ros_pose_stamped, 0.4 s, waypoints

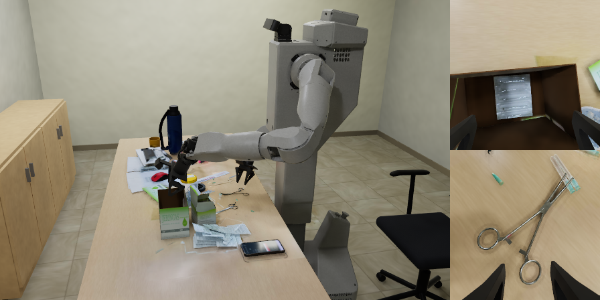R 259 -59 49, 37 44 -82, 79 -62 2, 42. L 613 264 190, 45 -18 -88, -2 -98 20, 88. Camera 574 1788 904, -12 -93 -34, -99 12 0
right_pose: {position: {x: 0.2592, y: -0.0593, z: 0.0490}, orientation: {x: -0.856, y: -0.420, z: -0.276, w: 0.122}}
right_gripper: {position: 0.0417}
left_pose: {position: {x: 0.6133, y: 0.2636, z: 0.1898}, orientation: {x: 0.968, y: 0.014, z: 0.229, w: 0.099}}
left_gripper: {position: 0.0883}

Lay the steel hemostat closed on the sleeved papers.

right_pose: {position: {x: 0.2701, y: -0.0573, z: 0.0502}, orientation: {x: -0.749, y: -0.605, z: -0.255, w: 0.089}}
right_gripper: {position: 0.0421}
left_pose: {position: {x: 0.6119, y: 0.2637, z: 0.1877}, orientation: {x: 0.968, y: 0.014, z: 0.228, w: 0.099}}
left_gripper: {position: 0.0900}
